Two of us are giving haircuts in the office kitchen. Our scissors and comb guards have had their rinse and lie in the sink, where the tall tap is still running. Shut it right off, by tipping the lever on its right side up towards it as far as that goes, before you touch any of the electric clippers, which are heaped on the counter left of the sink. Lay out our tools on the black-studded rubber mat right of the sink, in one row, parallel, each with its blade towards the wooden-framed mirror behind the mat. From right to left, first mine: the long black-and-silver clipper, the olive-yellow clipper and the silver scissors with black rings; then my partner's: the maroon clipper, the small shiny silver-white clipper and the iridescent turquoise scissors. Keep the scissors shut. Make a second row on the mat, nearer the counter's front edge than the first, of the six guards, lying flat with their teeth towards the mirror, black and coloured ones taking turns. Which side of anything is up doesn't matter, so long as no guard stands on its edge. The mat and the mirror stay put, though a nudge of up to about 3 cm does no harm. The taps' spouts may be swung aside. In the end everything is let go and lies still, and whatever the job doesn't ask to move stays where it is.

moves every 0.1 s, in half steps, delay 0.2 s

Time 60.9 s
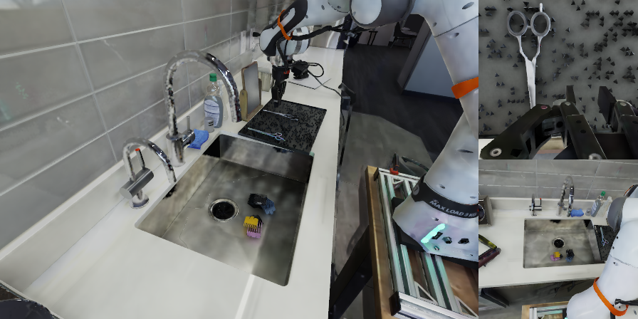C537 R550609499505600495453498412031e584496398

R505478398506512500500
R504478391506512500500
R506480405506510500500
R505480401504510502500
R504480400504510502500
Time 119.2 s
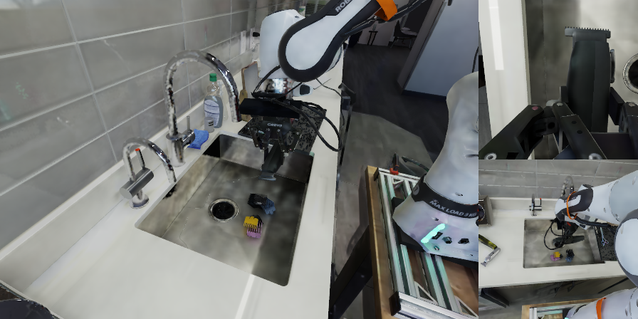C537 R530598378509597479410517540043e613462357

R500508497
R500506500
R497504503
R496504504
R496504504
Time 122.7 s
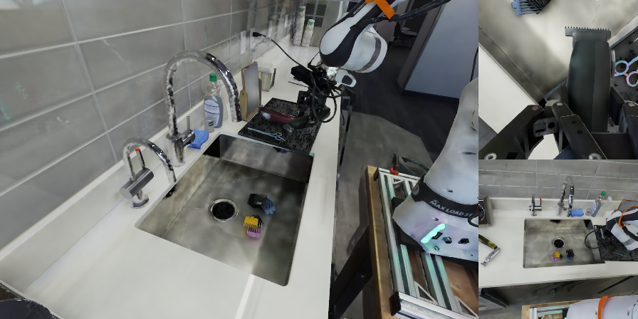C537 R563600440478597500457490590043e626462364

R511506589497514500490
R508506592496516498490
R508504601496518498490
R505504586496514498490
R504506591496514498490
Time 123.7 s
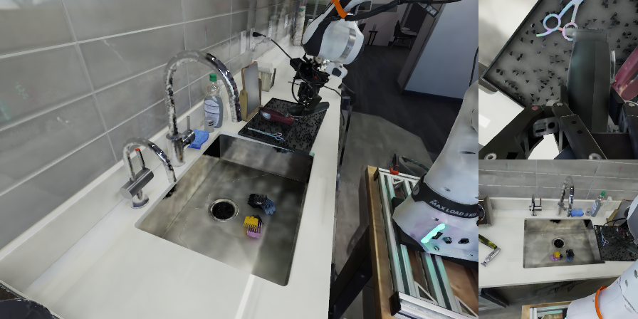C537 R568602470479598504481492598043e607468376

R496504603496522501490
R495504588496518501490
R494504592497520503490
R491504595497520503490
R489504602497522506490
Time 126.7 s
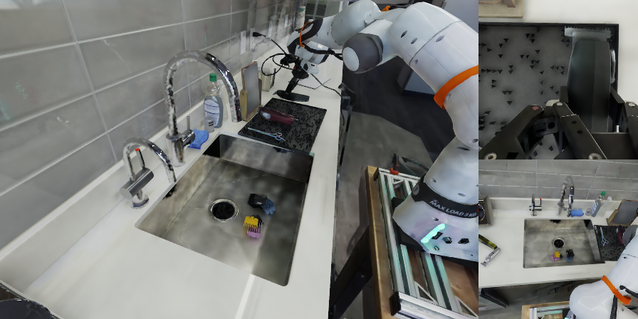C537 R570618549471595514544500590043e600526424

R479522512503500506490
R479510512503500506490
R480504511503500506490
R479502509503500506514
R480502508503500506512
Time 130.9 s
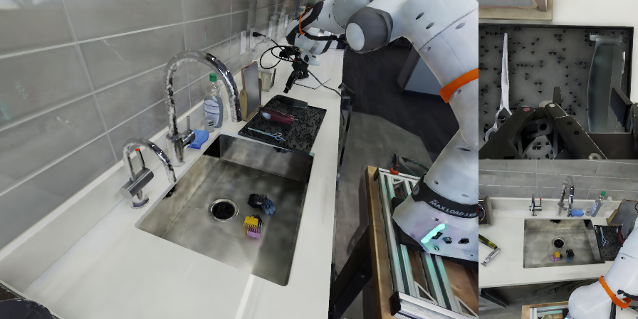C537 R567606540474596513543500590055e595511417

R500504503
R500504503
R499504501
R497504500
R497504500
R486502471501488499500
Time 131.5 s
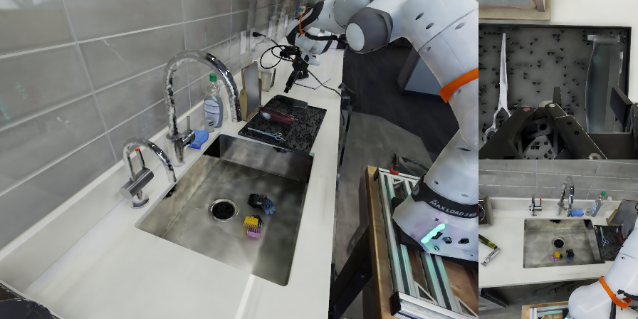C537 R568606541474596513543499590055e595511417

R477500442503478497500
R479500443503480497500
R475494422504474496500
R477490406507470496500
R480486401509468495500
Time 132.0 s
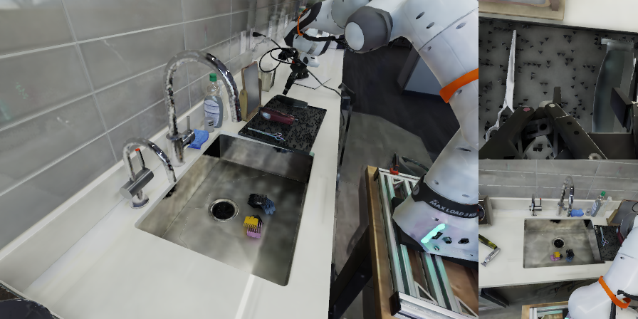C537 R564608537474596511534498594055e593509414

R480486386509464495500
R479486376507462493500
R484486379507464493500
R486486375507464493500
R486486372509462495500
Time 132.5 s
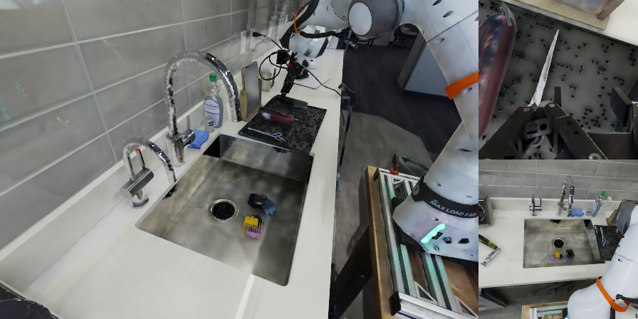C537 R559608525475596511515493599055e589501408

R489486378509464495500
R489486375507462493500
R489486372507460493500
R490486380507462496500
R489486378509462495500
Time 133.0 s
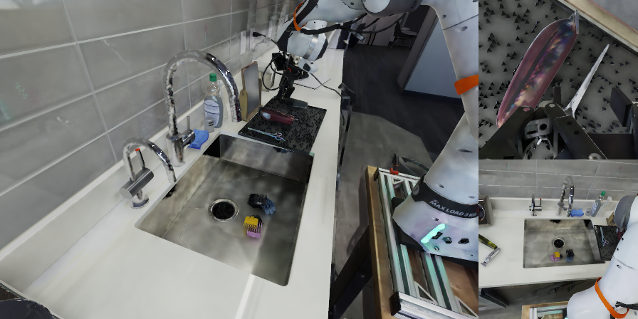C537 R554607509476597510492488599055e589491398

R491484375509460495500
R493484382509462495500
R491484378509460495500
R493484377509460495500
R496484382507462496500
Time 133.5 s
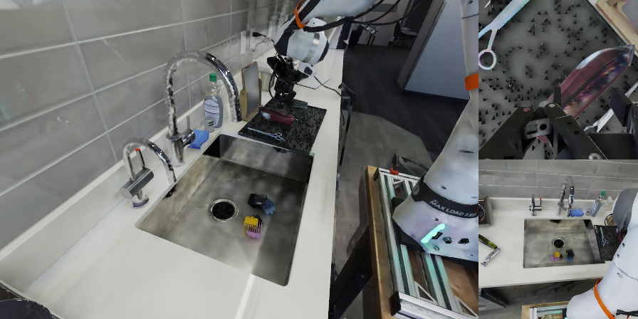C537 R549607493477597508469485594055e591483390

R493484380507460496500
R494484378510460496500
R495484385510462496500
R494486381510460496500
R493484380509458497500
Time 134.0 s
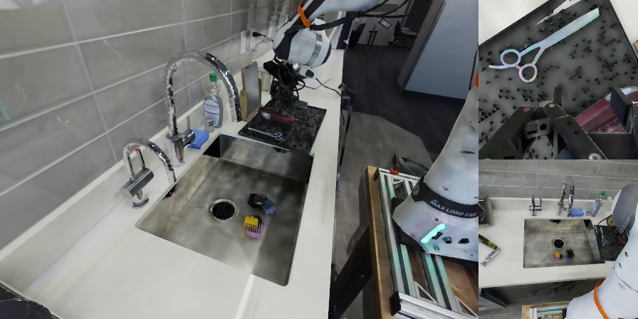C537 R544606477478597507448482584055e594476382

R497486387509462497500
R495484385509460497500
R496486382509458497500
R495486388509460497500
R495486385509460497500
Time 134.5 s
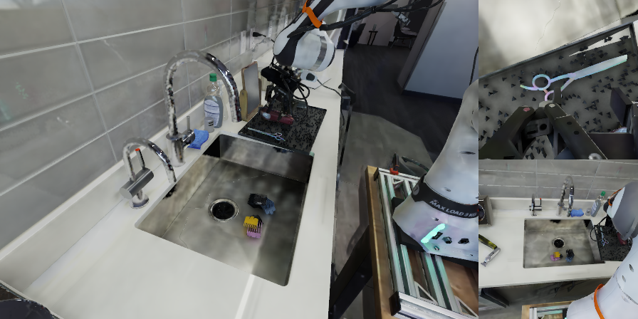C537 R540605461479598505430481569055e598471375

R494486384510458499500
R497486390510460499500
R495486388508460500500
R495486385507458499500
R497486392507460499500
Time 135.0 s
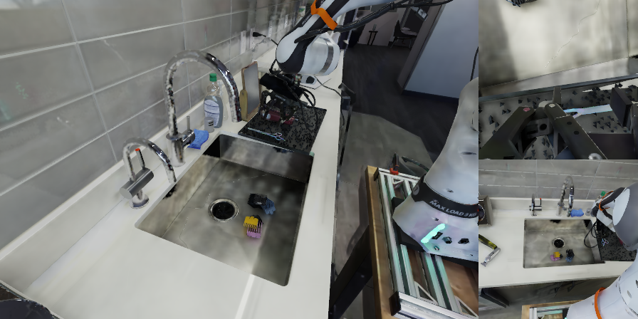C537 R535604444480598505415481550055e603467370

R495488391508460500500
R495488388508458500500
R498490394508460500500
R497488392508458500500
R495488391508458500500
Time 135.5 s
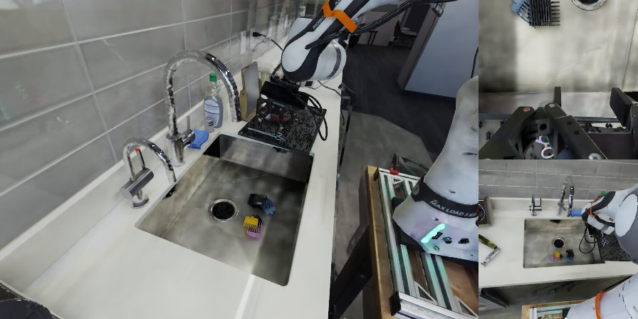C537 R531603428482598503406481528055e608465365

R498488397507460502500
R495488394507458502500
R497488392507458502500
R498490400507460502500
R497490395507458502500
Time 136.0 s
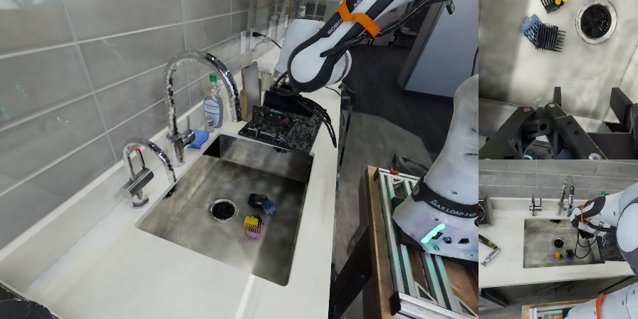C537 R526602411483598502402483505055e611463361

R497490395507456502500
R498490402507460502500
R498490400507458502500
R498492397507456502500
R499492404507458502500
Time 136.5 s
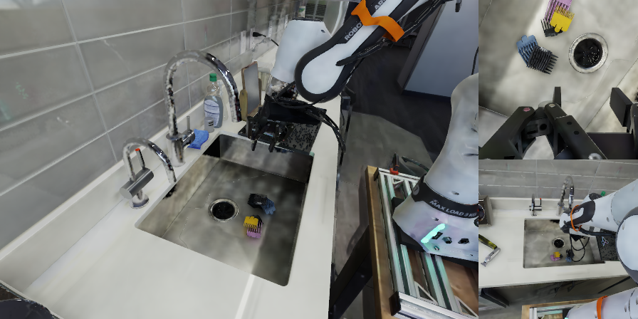C537 R522601395483599501403484481055e613462358

R497492401507458502500
R497492401507458502500
R498492408506460500500
R496492407506458500505
R495492405506456500505
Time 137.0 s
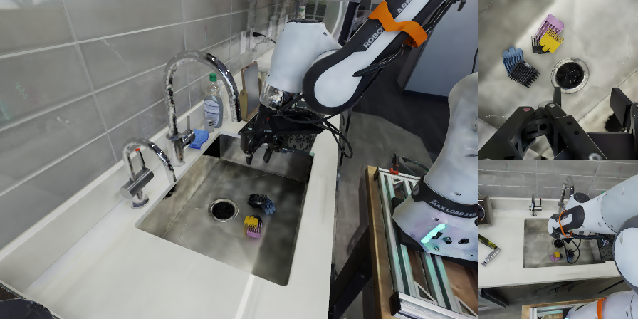C537 R517600378483599501410485458055e613462355

R493492412506458500505
R488492409506458500500
R485492409507456499500
R485496418506460497500
R481498416506458497500
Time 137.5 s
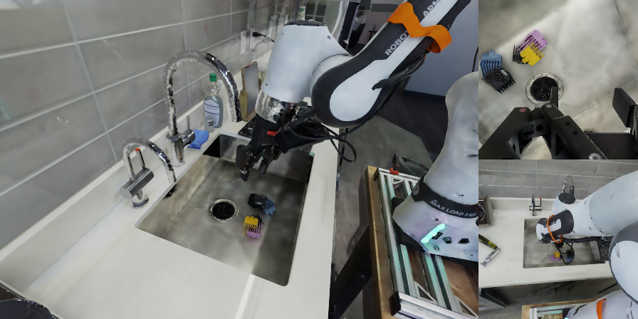C537 R513599362483599499423486438060e613462353

R478502413506456497500
R479504420506460497500
R476506417507458496500
R474506415507456496500
R475506422507460496500
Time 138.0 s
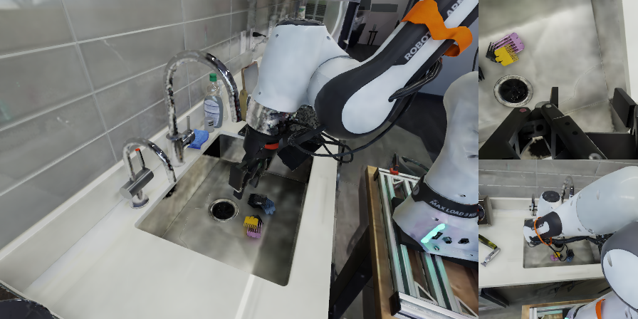C537 R507598347483599498439488421060e610463350

R472506419506458497500
R472506422506458497500
R475506427507460499500
R483506447506470497500
R488506456506474497500
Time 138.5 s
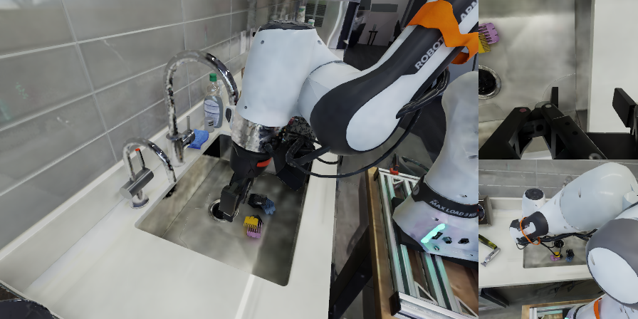C537 R501598332484599497459490409060e604465348

R489506463506476497500
R491504464504478499500
R492504466504480499500
R496506470504482499500
R499506473504482499500
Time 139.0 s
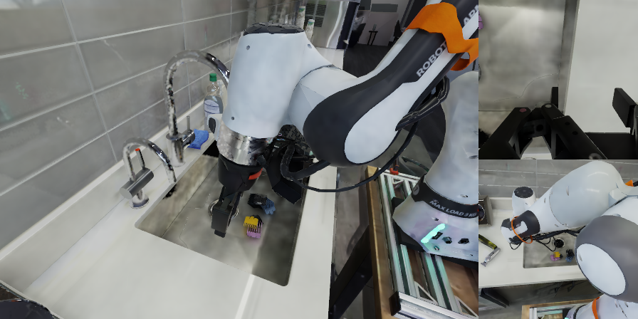C537 R497598324485599496471492405060e600466346

R502504476504484499500
R502504476504484499500
R502504479504486499500
R505504482504488499500
R507504487504490499500
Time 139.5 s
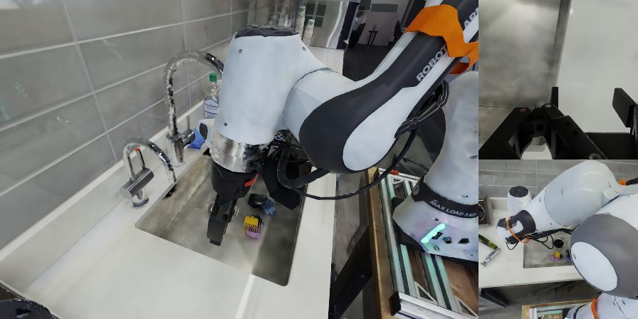C537 R494598320485599495478492403060e598467345

R510504490504490499500
R510504493504492499500
R511502495504492499500
R511502495504494499500
R511502495503494497500
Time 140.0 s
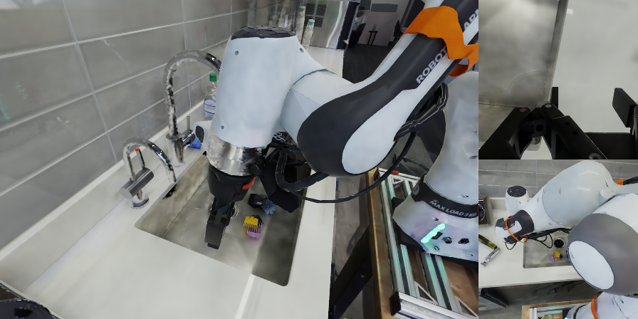C537 R494598319485599496480493402060e597468345

R509500497
R504500502
R501498504
R500498506
R501498504
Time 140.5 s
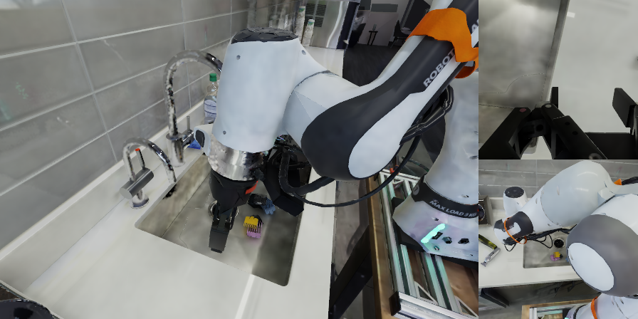C537 R495599318486599496483494402060e597468344

hold
hold
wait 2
R486498474501488501500
R473498448501476501500
R465498434501472501500
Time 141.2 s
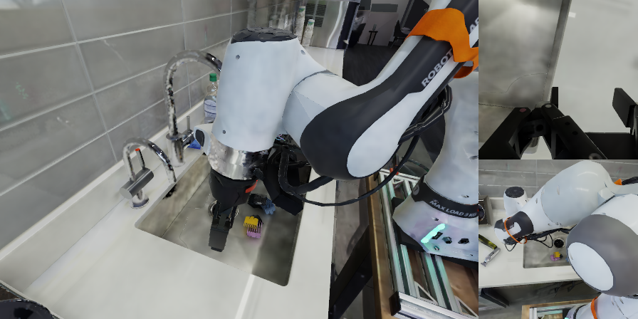C537 R495599318486599497484494402060e597468344

R455504421503466500500
R448512414503464500500
R448516422501466499500
R444516418501464499500
R442516417501462499500
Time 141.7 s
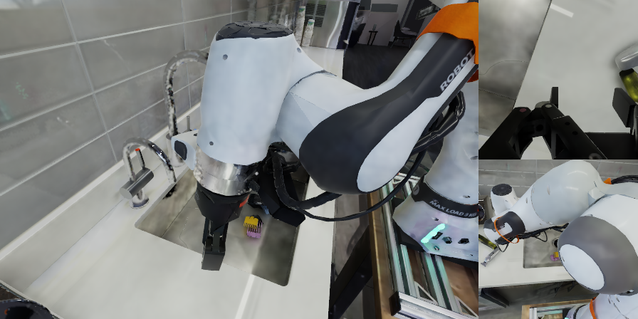C537 R490597307486599496503497400060e594469342

R445514422501466499500
R444516415501464499500
R445516417501464499500
R447516421501466499500
R457516441500476500500
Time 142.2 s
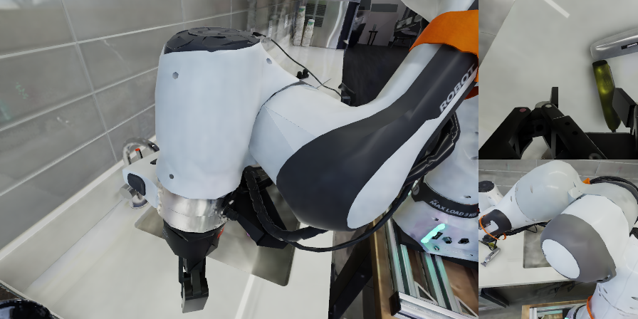C537 R482597293487599495526499403060e586475338

R462514448500480500500
R466514455500482500500
R470512457499484499500
R473512460499486499500
R475512466497488500500
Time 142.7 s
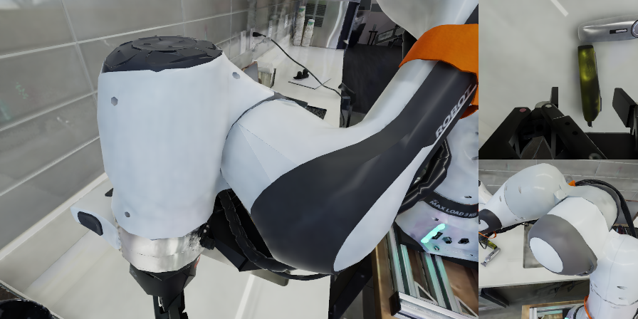C537 R477597284487599495540501409060e580479335

R478512468497490500500
R479512470497490500500
R481512471499492499500
R481512471499492499500
R484512474499494499500
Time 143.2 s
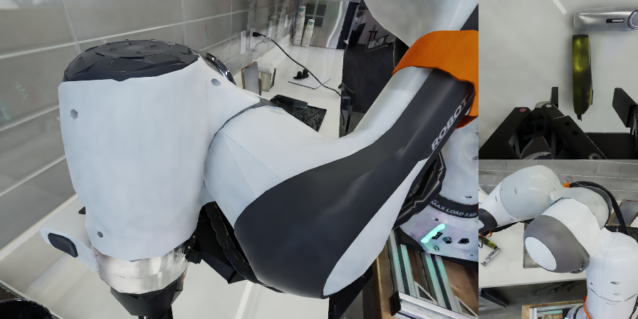C537 R474597280488599494547501412060e577482334

R486512480
R489512486
R492512489
R493510490
R495510491
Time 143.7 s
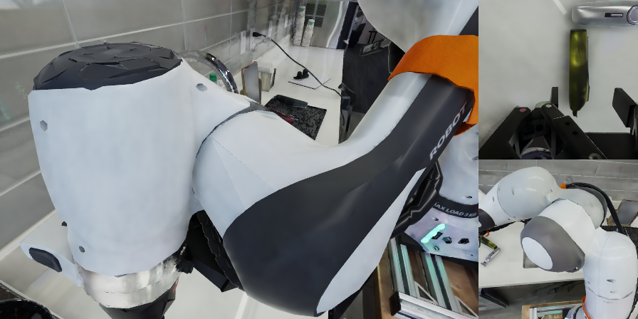C537 R472598277488599495550501413060e576484333

R494508494
R496504498
hold
hold
hold
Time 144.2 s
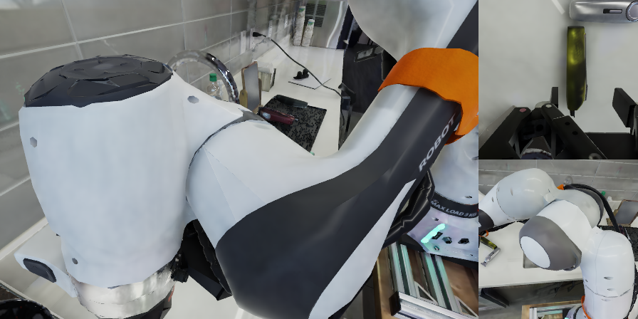C537 R472599276489599494550500413060e574485332

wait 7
R494524494500496500500
R488550487500492500500
R479576481500488500500
R469596474499486501500
R469576474497490503500
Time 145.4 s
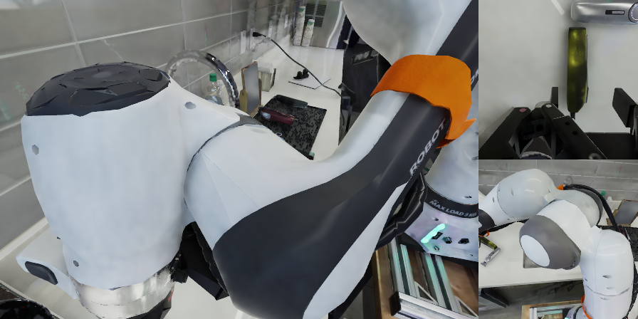C537 R472603276490599494552500415060e572487332

R471572475497494503500
R474564478
R475564480
R476568481
R476566484
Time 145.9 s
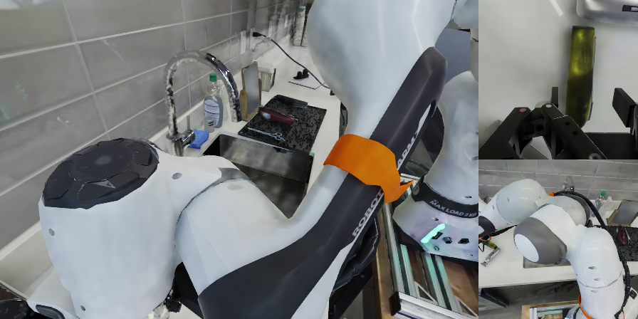C537 R470615274491599493556499417060e566495331

R478562485
R478550488
R479542490
R480526491
R482516493
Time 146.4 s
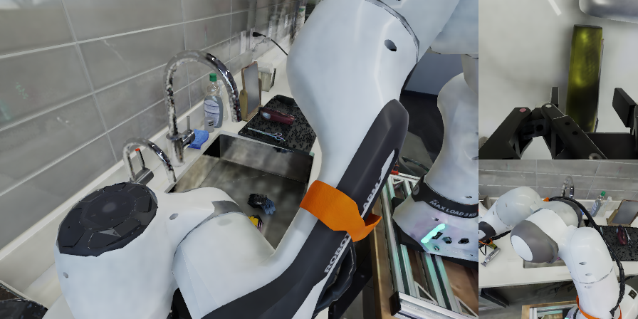C537 R468625272491599492556498417060e563501330

R483510494501500504460
R485506495501500504460
R486506497501500504460
R490508496501500504460
R494506497500500503464
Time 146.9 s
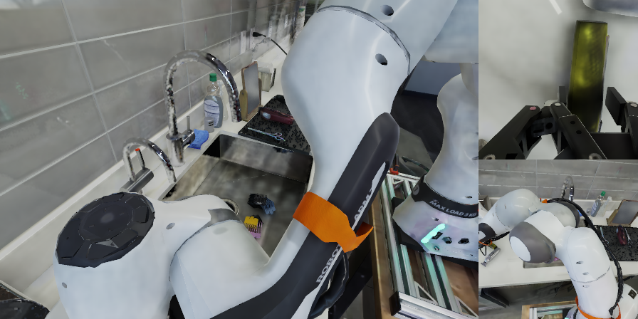C537 R467627272490599492556499417041e562503329

R497506497500500503464
R500506500500502500464
R501506501
R501506501
R501506501
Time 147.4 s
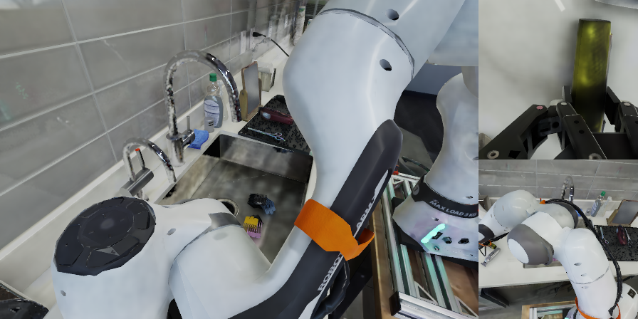C537 R466627271489599493557501418036e562503328

R501506501
R503482503
R503458503
R514428520
R525396537499504499490
R543386559500506497490
R562388576500508494490
R579398585499508493490
R576422568499506493490
R581432567499504493490
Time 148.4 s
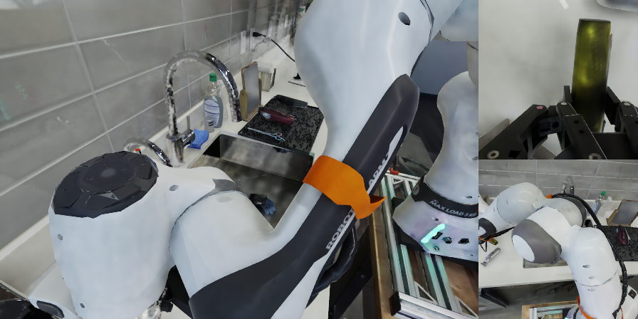C537 R465617277487599493554501416036e565496331

R583436567499502493490
R586434573497502494490
R574438560
R574440565499502499490
R578444570499502499490
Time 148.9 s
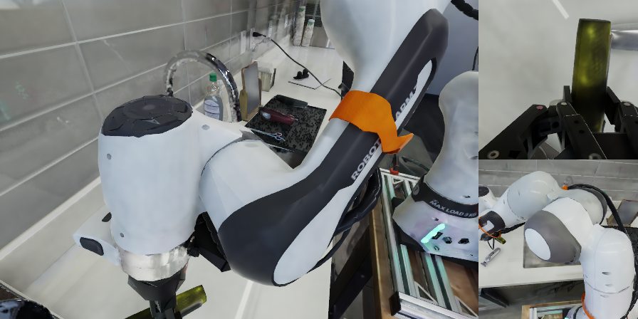C537 R473610290490599494549500413036e573486337

R583448575499504499490
R572454561
R574456565497502500490
R576460568497502500490
R580464578497504500490
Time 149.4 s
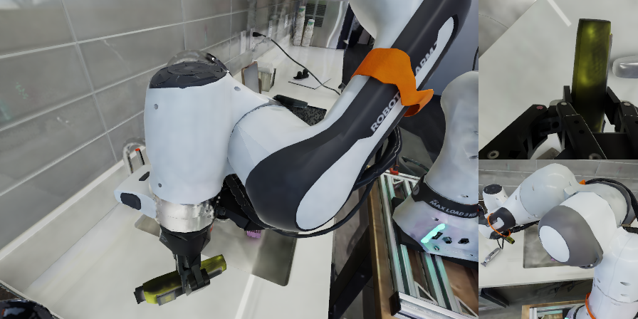C537 R481606302491599495545500411036e580478341

R568466562
R571466565497502500490
R573466568497502500490
R579466577499504501490
R567468561
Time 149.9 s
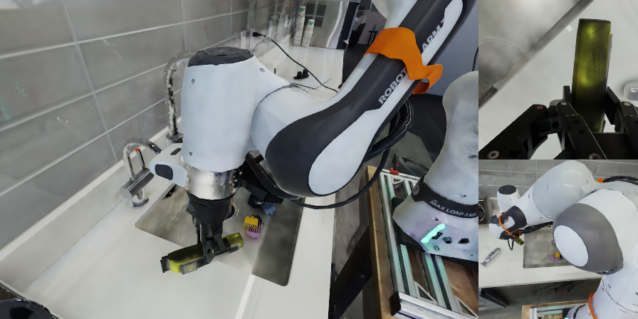C537 R489604314492600495541498409036e587473345

R568468565500502503490
R571468568499502501490
R576470579500504500490
R565470565
R566470567500502503490
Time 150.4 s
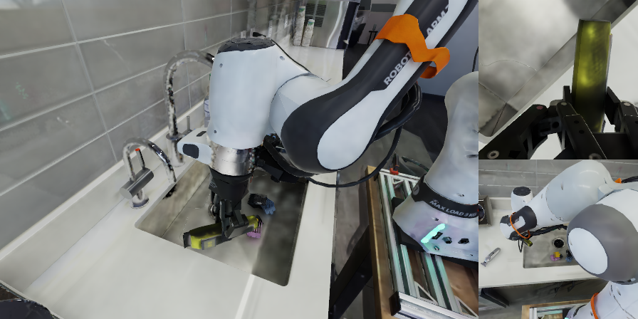C537 R497604326493600495538498407036e594469348

R568470568500502503490
R575470578499504501490
R565472562
R565472565500502503490
R566472564500502503490
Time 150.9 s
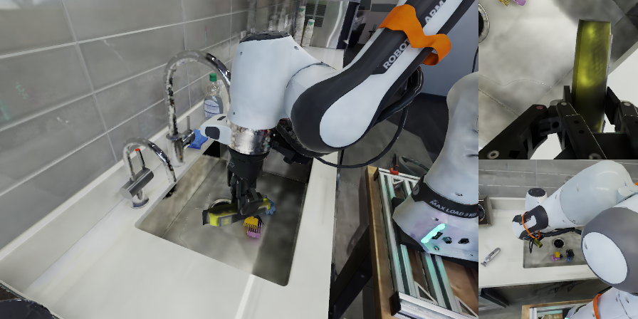C537 R505603339494600495534497406036e601466350

R569472567500504503490
R562474559
R558474552
R551474542500500503490
R547476535
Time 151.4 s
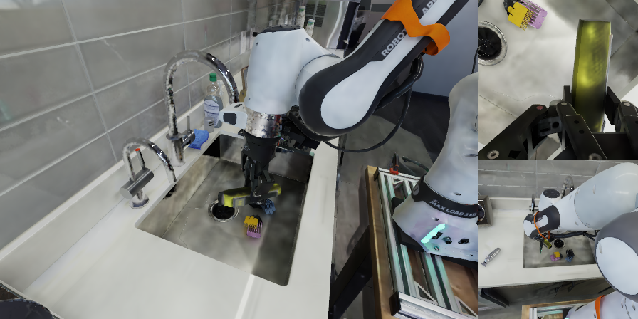C537 R512602351494600495530497405036e607464351

R543476528500500503490
R539478523
R536478521
R535478519
R535478519500500503490
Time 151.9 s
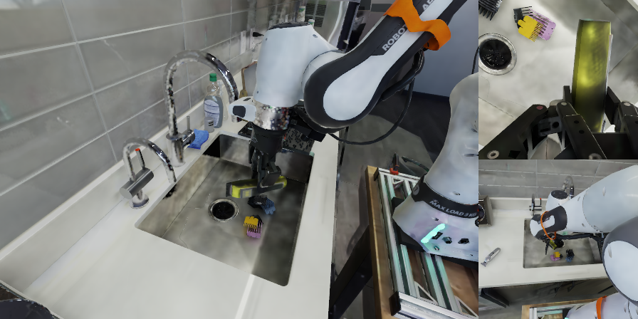C537 R516601357494600496528498404036e611463352

R534478518
R532478513
R528480509
R527480505
R524480502
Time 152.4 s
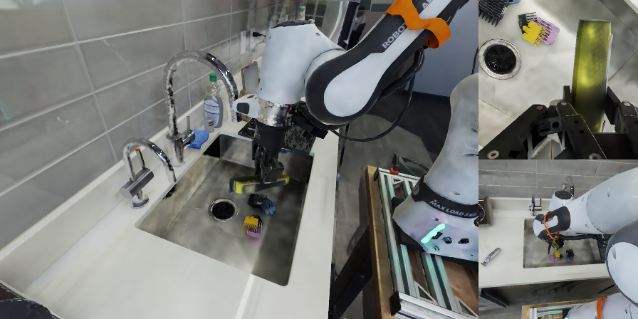C537 R518601360494600496527498404036e612462352

R524480502
R523480503
R520480500
R514482500
R507486496
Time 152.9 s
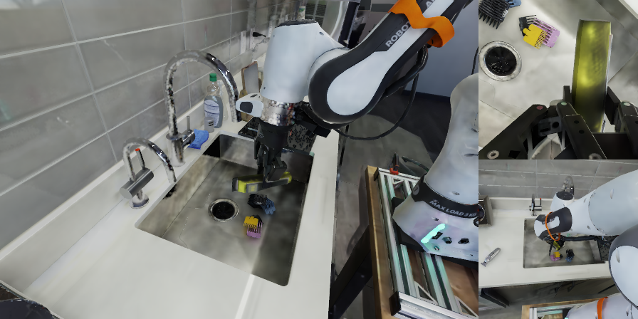C537 R520601361494600496527498404036e614462352

R502492496
hold
R499504499
R497506500
R497506500
